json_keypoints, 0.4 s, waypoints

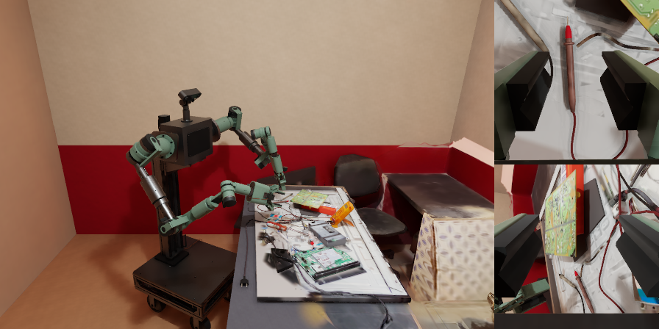R 700 -98 160, 44 79 -43, -1 -48 -88, 50. L 609 126 124, 24 10 -97, 67 -74 8, 34. Base. Head 0 40. Camera 1278 -1438 874, -47 81 -34, 87 50 0
{"right": {"points": [646.8, -191.8, 211.9, 700.4, -80.8, 190.9, 699.6, -114.3, 129.2]}, "left": {"points": [580.3, 113.5, 240.4, 626.5, 105.7, 126.7, 590.6, 145.6, 122.1]}, "base": [0.0, 0.0, 0.000], "head": [0.000, 0.697]}

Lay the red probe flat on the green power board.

{"right": {"points": [646.8, -191.7, 212.1, 700.5, -80.4, 191.8, 699.7, -114.7, 128.7]}, "left": {"points": [571.2, 86.5, 236.5, 613.2, 89.1, 120.9, 575.3, 127.6, 120.6]}, "base": [0.0, 0.0, 0.001]}
